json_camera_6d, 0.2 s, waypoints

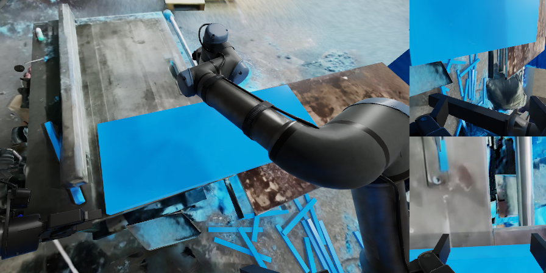R -9 -202 863, -15 38 91, 95 -20 24, 87. L -280 214 488, 73 6 68, 60 -54 -59, 88. Camera 713, 11 -49 -87
{"right": {"position": [-0.009, -0.202, 0.863], "rotation": [-0.275, -0.902, 0.332, 0.950, -0.202, 0.238], "gripper": 0.087}, "left": {"position": [-0.280, 0.214, 0.488], "rotation": [-0.333, -0.840, 0.429, 0.599, -0.540, -0.592], "gripper": 0.088}}

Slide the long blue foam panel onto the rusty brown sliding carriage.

{"right": {"position": [-0.010, -0.201, 0.864], "rotation": [-0.274, -0.902, 0.332, 0.950, -0.201, 0.238], "gripper": 0.087}, "left": {"position": [-0.280, 0.214, 0.488], "rotation": [-0.332, -0.840, 0.429, 0.600, -0.539, -0.591], "gripper": 0.088}}
